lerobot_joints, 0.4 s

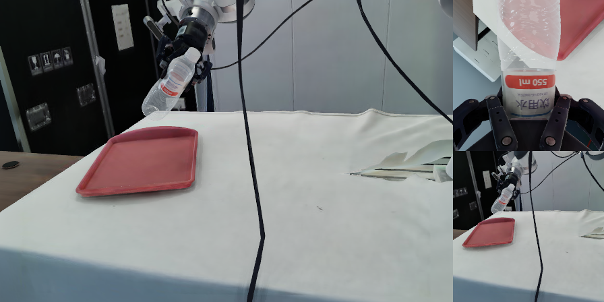R joints -72 69 70 -89 -9 109 35, 644 -69 200, 2 82 -58, -71 -40 -59, 61. Camera 244 767 391, 30 -87 -38, -95 -30 -8
{"j1.pos": -71.9, "j2.pos": 69.0, "j3.pos": 70.3, "j4.pos": -88.7, "j5.pos": -9.3, "j6.pos": 109.0, "j7.pos": 34.6, "grip.pos": 68}

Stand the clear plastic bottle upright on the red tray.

{"j1.pos": -65.0, "j2.pos": 74.8, "j3.pos": 67.5, "j4.pos": -77.0, "j5.pos": -0.4, "j6.pos": 109.9, "j7.pos": 50.9, "grip.pos": 40}
